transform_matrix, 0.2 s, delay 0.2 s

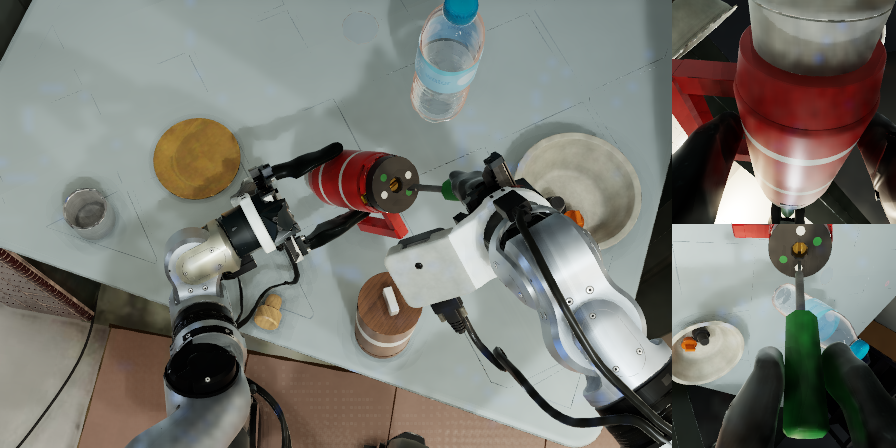R 336 -103 266, 54 26 -80, 59 57 58, 18. L 386 6 116, 58 -81 8, 63 51 58, 59. Camera 87 -28 937, 30 4 -95, 15 -99 0
right matrix: -0.605 0.586 0.539 0.336 0.782 0.566 0.261 -0.103 -0.152 0.579 -0.801 0.266; gripper: 0.018
left matrix: 0.515 0.631 0.580 0.386 0.289 0.509 -0.811 0.006 -0.807 0.585 0.080 0.116; gripper: 0.059

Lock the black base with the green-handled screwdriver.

right matrix: -0.600 0.568 0.563 0.338 0.781 0.566 0.262 -0.096 -0.170 0.597 -0.784 0.257; gripper: 0.004
left matrix: 0.514 0.632 0.580 0.386 0.289 0.510 -0.810 0.006 -0.808 0.584 0.080 0.116; gripper: 0.046
